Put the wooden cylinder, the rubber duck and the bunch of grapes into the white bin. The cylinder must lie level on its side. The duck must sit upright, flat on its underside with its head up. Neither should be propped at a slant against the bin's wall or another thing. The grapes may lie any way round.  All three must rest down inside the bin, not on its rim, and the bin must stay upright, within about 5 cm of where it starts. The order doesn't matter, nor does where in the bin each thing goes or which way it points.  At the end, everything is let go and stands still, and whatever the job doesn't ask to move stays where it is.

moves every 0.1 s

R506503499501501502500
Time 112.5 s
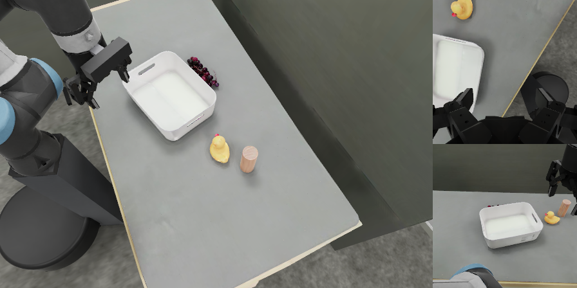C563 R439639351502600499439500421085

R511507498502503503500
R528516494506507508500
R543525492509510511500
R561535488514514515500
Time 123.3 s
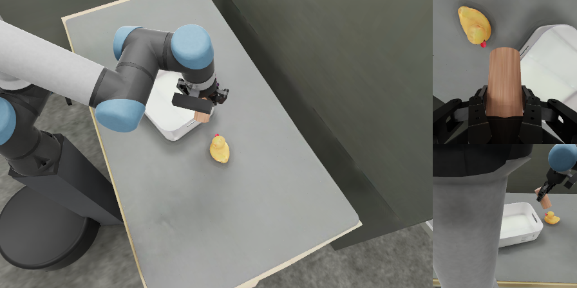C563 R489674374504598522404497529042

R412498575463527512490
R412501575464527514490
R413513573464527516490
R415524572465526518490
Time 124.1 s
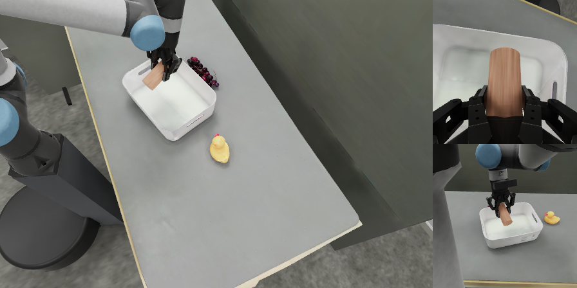C563 R453688406471591471427498568042

R478560516481516516490
R487548509486512512490
R492531505491508508490
R496518502495504504490
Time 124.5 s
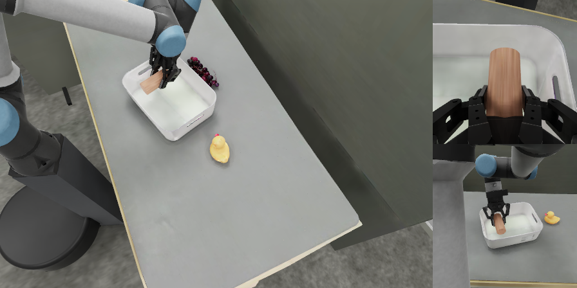C563 R449700409457583464435500576042

R497509501497502502490
R498504501
R499502501
hold
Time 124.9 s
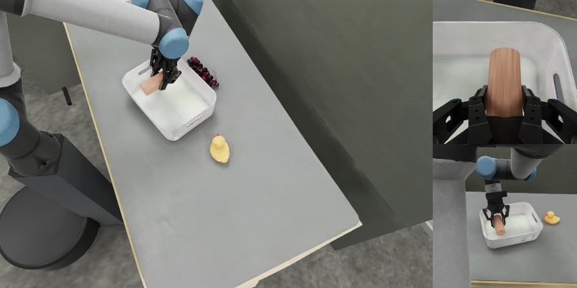C563 R448702409456582463436500577042

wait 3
R499503501
R499507501
R500513502
R500518502
R499522501
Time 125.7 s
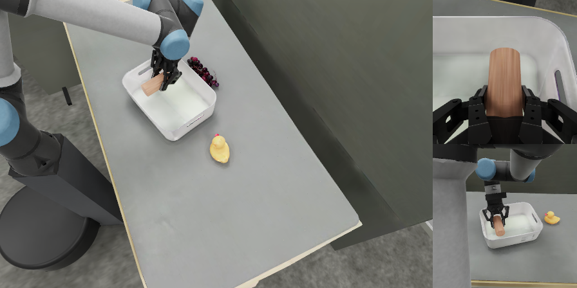C563 R449704409456582463436501577042

R499524500
R498523500
R498522500
R498517499
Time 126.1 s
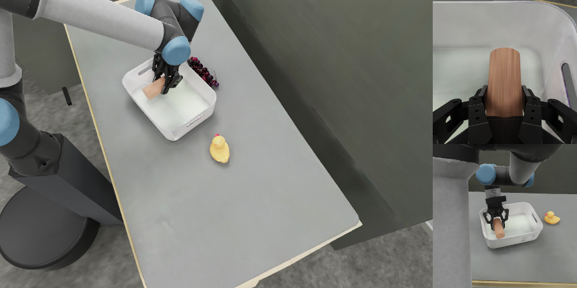C563 R449710410456582463436501577042

R498513499
R498509499
R498506499
R498504499
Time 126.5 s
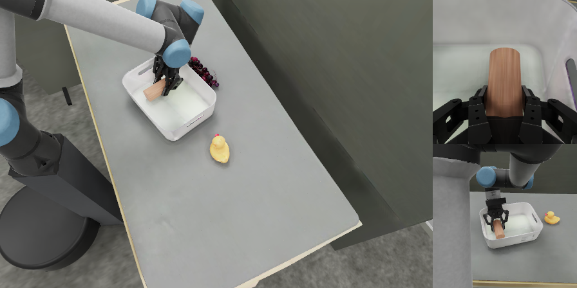C563 R449712410456582463436501577042

R498503499
R498502499
R498501499
hold
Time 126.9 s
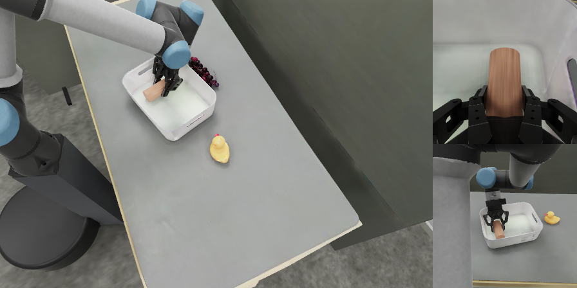C563 R448713410456582463436501577042

hold
hold
hold
hold
R501499501501500500516
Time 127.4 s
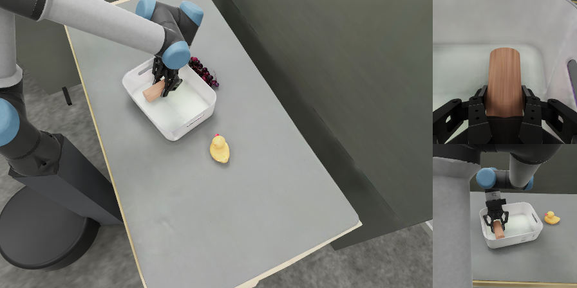C563 R448713409456582463436500577042

R501499501501500500516
R501499501501500500516
R501499500500500500516
R501499500500500500516
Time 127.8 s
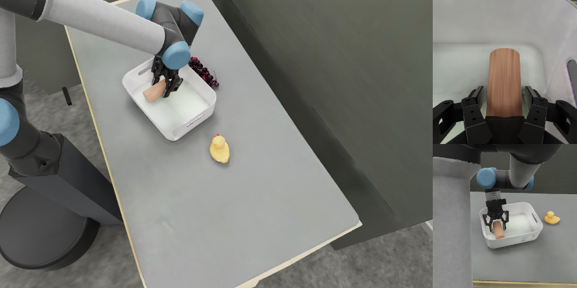C563 R448713409456582463436500577057

hold
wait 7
R501492500
R501486500
R502472501504493499500
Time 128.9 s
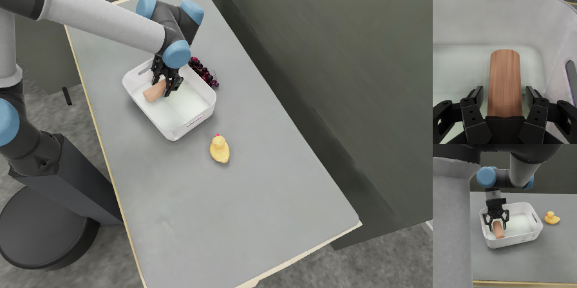C563 R448711410456582463436500577058

R503461502508486498500
R507451505512478497500
R510444508516472497500
R516442512518468498500
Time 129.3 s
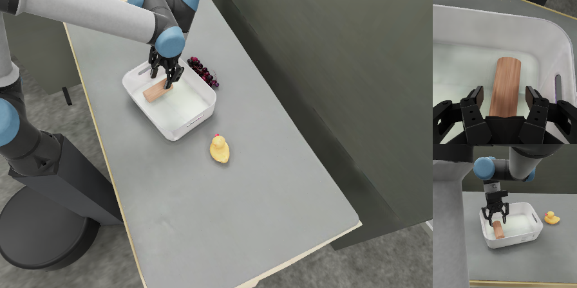C563 R450700411463586465425495566058

R521443516519466500500
R530449523519464501520
R537455528520463503520
R543467534520463505520
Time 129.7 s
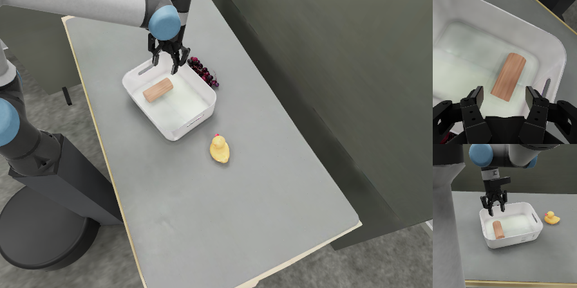C563 R457688415472591470410486540063

R548476537519462507520
R551488540519462509511
R552497541518461510500
R552507541517461512500
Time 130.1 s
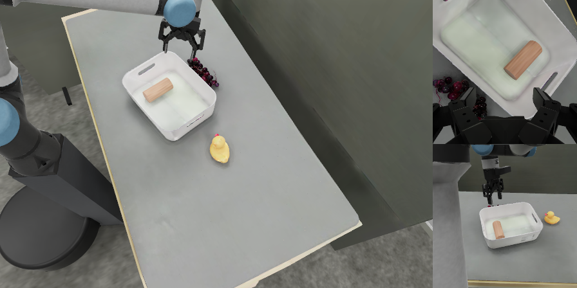C563 R470683424475594476403476507078

R551514540516461514500
R546525537514461515500
R541534533513462516500
R530539525510465515500
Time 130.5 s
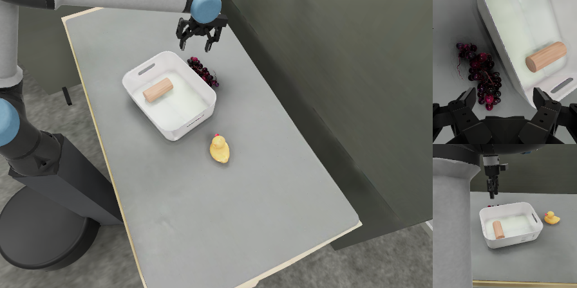C563 R481688432471593479410466473078

R521541518509469514500
R512535512506476511500
R506529508504482508500
R503520505503489505500
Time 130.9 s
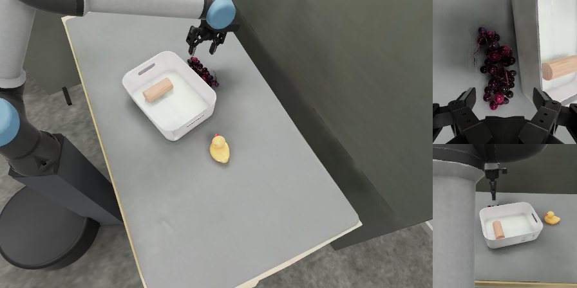C563 R486696436467592478421461452078

R501513503502493503500
R500509502501496502500
R499506502
R499504502
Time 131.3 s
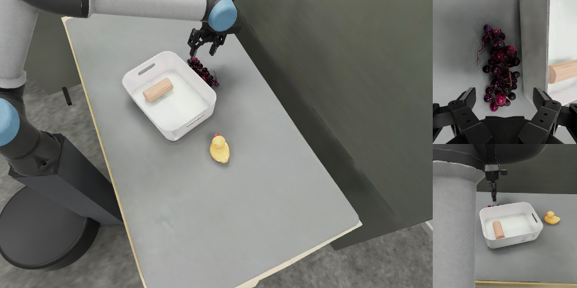C563 R486698436467592477424460449078

R499503501
R499503501
R499503501
R499503501
R499503501
R499503501
R499502501
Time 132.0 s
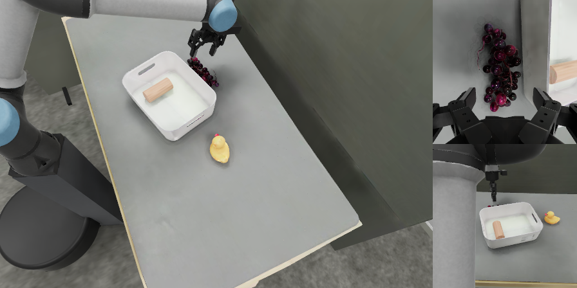C563 R486698436467591477425460448078

hold
hold
hold
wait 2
R499503499500501500489
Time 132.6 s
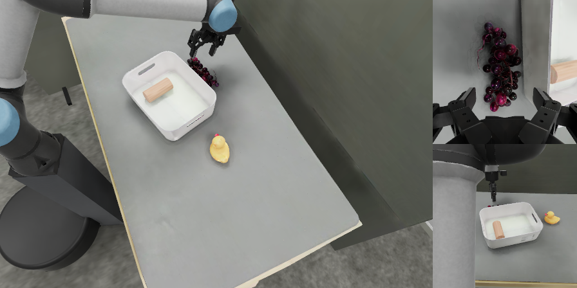C563 R486698436466591477425459448078

R499507499499501501489
R498510498499501501489
R496513497
R496514497499501502495
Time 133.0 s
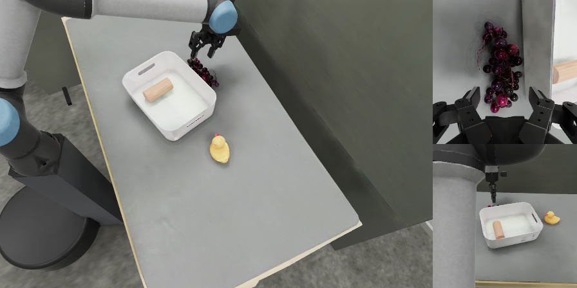C563 R486700436466591477425459449067

R495515496
R494515496499502502500
R494515495
R494515495
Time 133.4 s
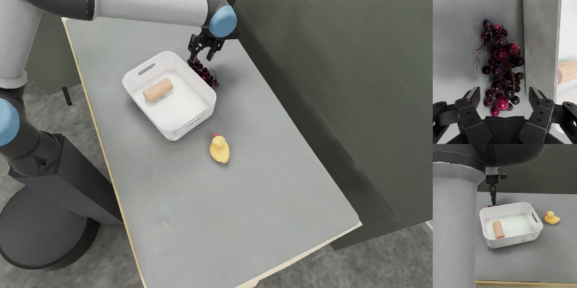C563 R484703436465591477425458450067

R494516494498502501500
R494516494
R493516494
R493516494
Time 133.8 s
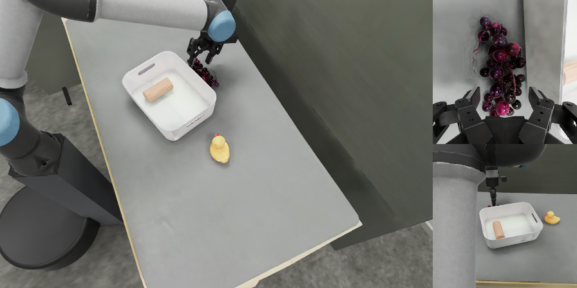C563 R483706435464590476424457451067

R493515494
R494515494
R494515494
R495512495
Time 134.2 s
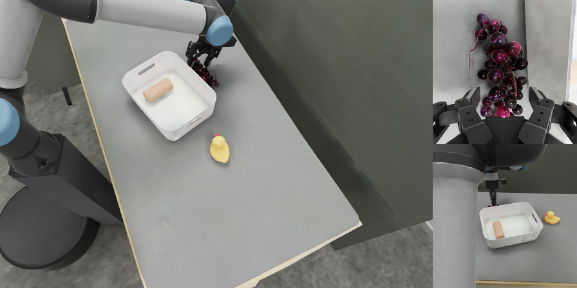C563 R482710434464590476424457451067

R496509495
R497506496
R498504496
R499503497
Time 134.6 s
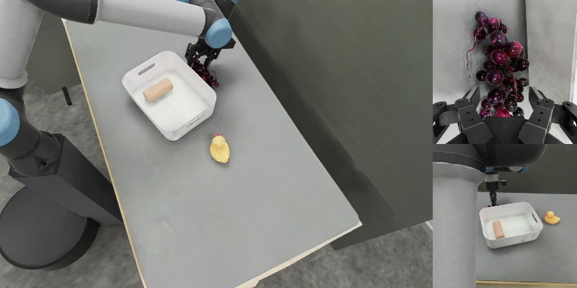C563 R481711434464590476424457451067

R499502497
R499502497
R499502498
R500501498
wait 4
R501501498501497500500
R502502498501494499500
R505502500501494499500
R508501503501495499500
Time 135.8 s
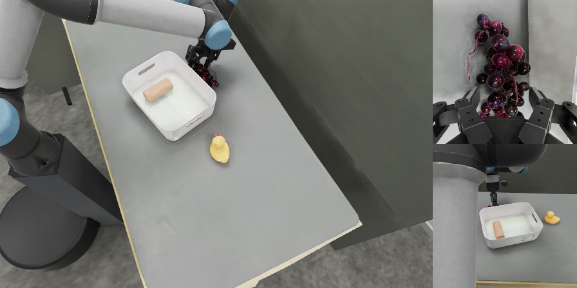C563 R482712433465590475426457449067

R510500506501496499500
R512499508
R513499510502499498500
R514498510502499497500
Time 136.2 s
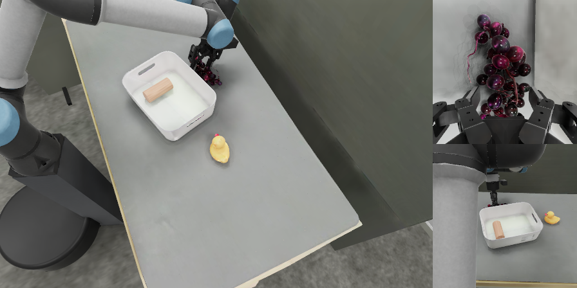C563 R484712434466591475427458447067

R514498511503500496500
R514498511503500496500
R512497510505500494500
R511496509506500493500
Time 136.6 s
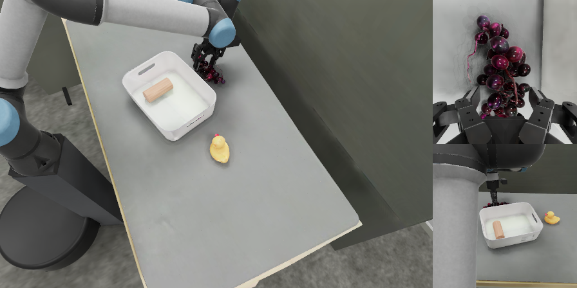C563 R487712436469592477425462446067

R507497507509501489500
R503498505511502485500
R500499503513503482500
R498500502515503479500
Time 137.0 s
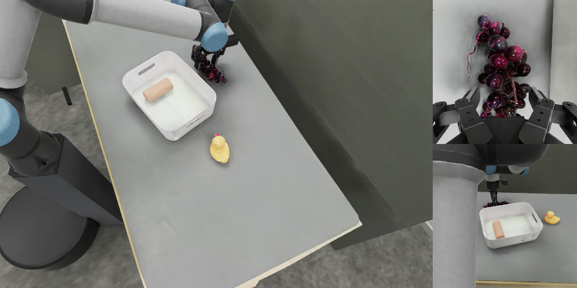C563 R489712437479597485421474444067

R498500501514503480500
R498500501514503481500
R498500501511503484500
R499499501509502488500
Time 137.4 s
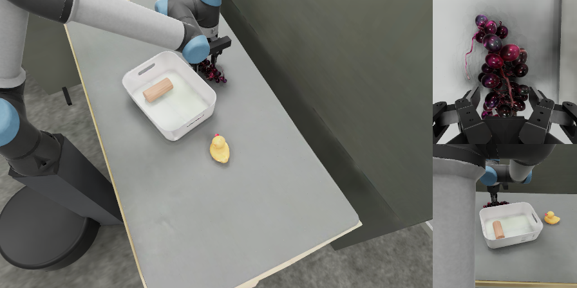C563 R488713437494600496417493445067

R499498501506501492500
R500498501504501495500
R500497501502501497500
R500497501
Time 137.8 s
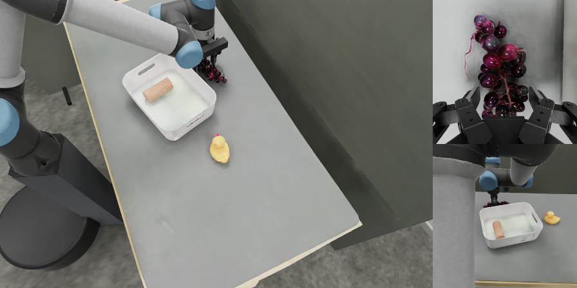C563 R488713437499600500416499445067

R500497501
R500497501
R500497501
R500497501
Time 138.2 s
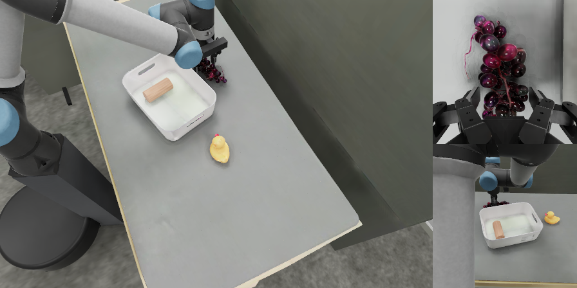C563 R488713437500600500416500446067

R500498501
hold
hold
hold
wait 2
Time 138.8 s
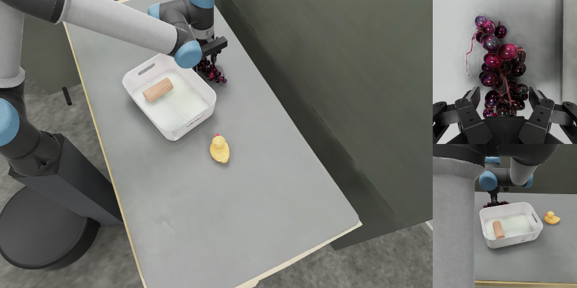C563 R488712437500600500416500446067

R499500500500499500460
R500500500500499500460
R500500500500499500460
hold
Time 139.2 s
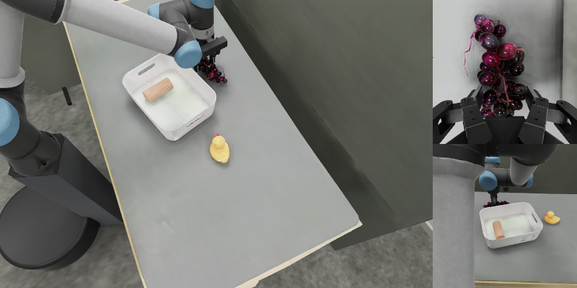C563 R488712437500600500416500445055

R500500500500500500460
R500501500500500500460
R500501500500500500460
R500501500500500500460
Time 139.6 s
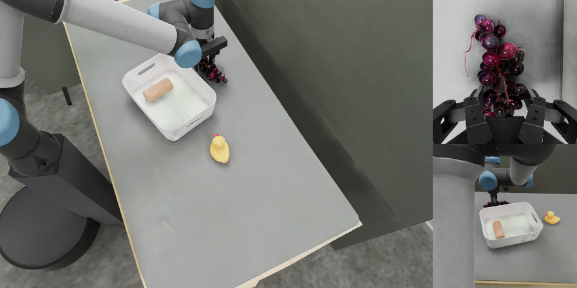C563 R488712438500600500416500445053

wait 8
R499493499
R499486499
R498463497
R497442495
R493421487500502500490
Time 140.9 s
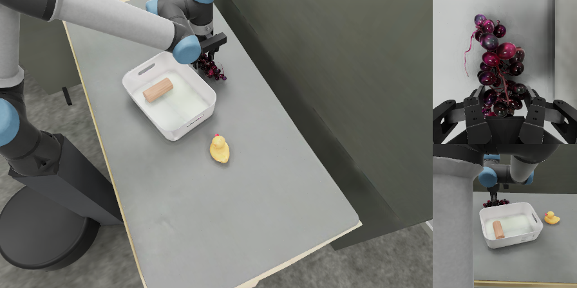C563 R487706437499600500416499445053

R489407479500504500490
R479407463500511500490
R471411449500518499490
R460431433500523499490
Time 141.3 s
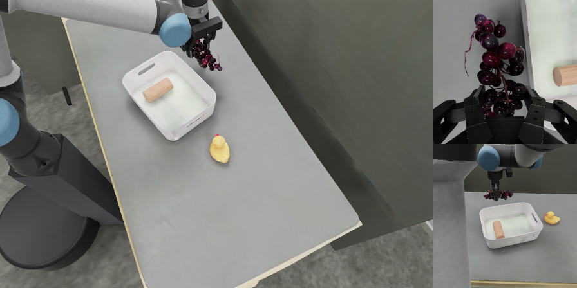C563 R483685429499600500412499452053

R452450422500527499490
R446475414500529499490
R443494410500529500490
R446520416500529500490
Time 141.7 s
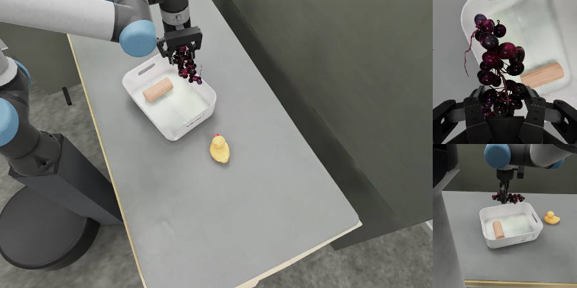C563 R470678410499600500404499473053

R451540423500529500490
R462552441500526499490
R473559457500524499490
R483551473500518499490
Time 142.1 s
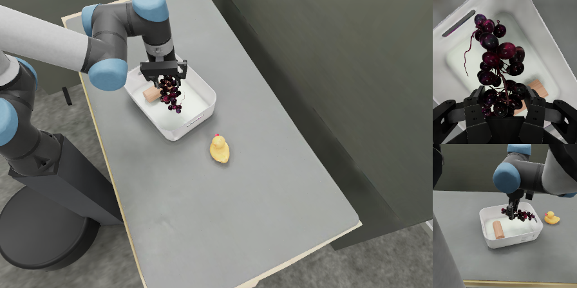C563 R460689395499600500400499495053

R490541484500514499490
R495527491500509500490
R498516495500505500490
R500508498
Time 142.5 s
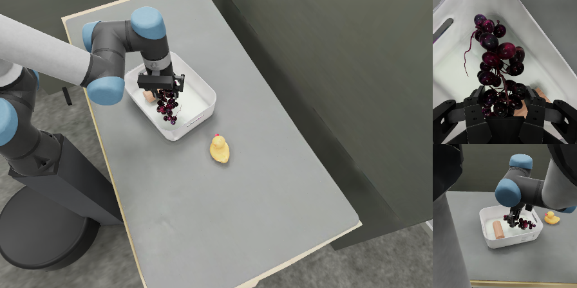C563 R458697392499600500400499503053

R500503499
hold
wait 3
R501503499
R501506499
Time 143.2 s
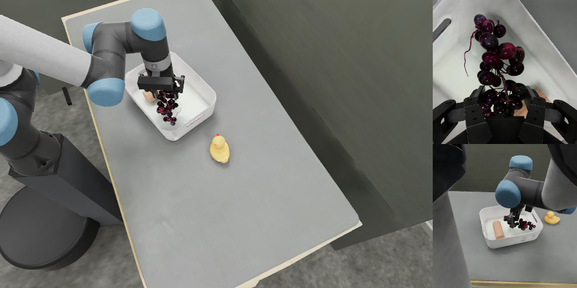C563 R458698392499600500400499504053

R501512500
R501518500
R501522500
R501524500
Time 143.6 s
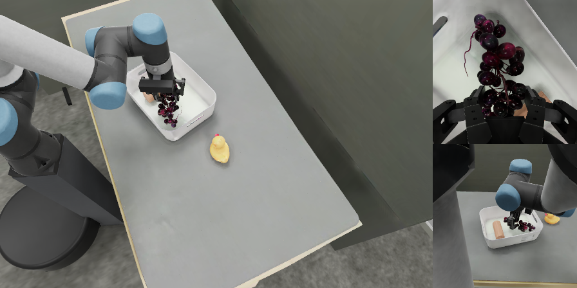C563 R458702392499600500400499504053

R500525500
R500525500
R500522500
R500520500
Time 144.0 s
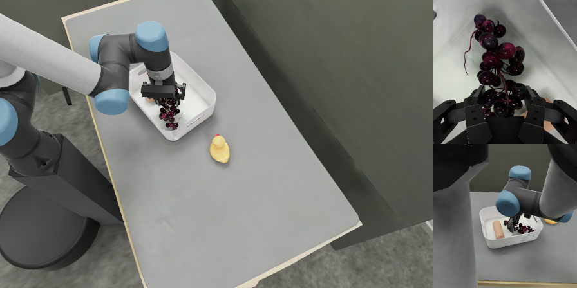C563 R458707392500600500400499504053

R500515500
R500512500
R500508500
R500505500
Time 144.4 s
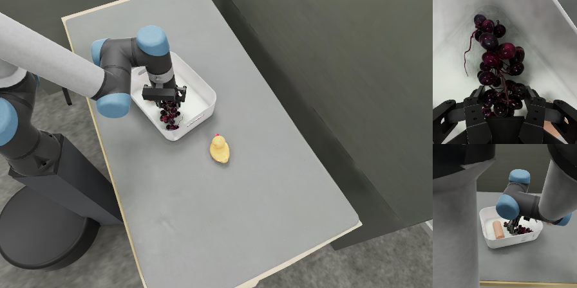C563 R458710392500600500400500504053

R500503500
hold
hold
hold
